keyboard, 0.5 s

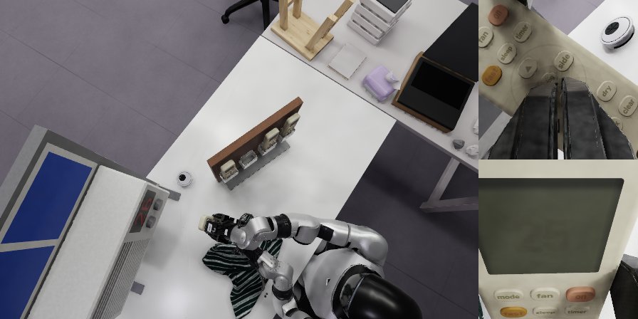R -81 890 -3, -62 76 21, 26 -6 96, 46. L -35 912 -16, -74 20 64, 58 66 48, 0. Camera 1089, 0 97 23, 100 0 0

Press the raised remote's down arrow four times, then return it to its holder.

R> x46
